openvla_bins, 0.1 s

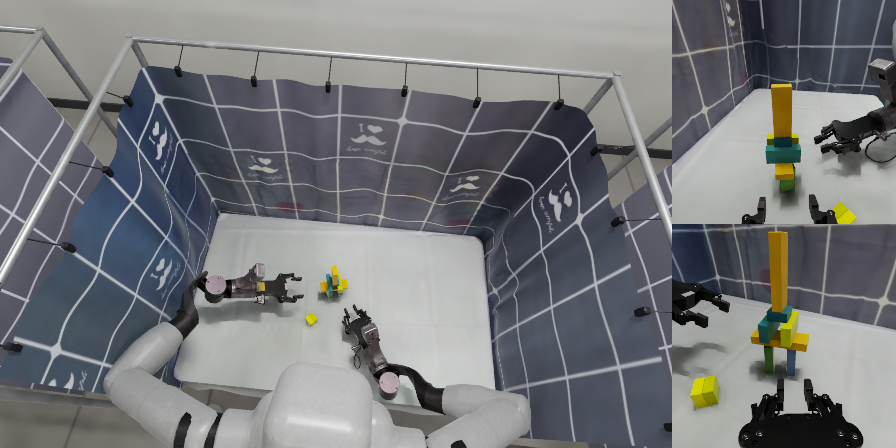R 49 282 1223, -40 -71 58, 92 -35 20, 23. L -123 205 1213, 92 5 38, 15 87 -47, 52. Camera 1272, 2 -47 -88

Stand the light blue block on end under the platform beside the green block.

done
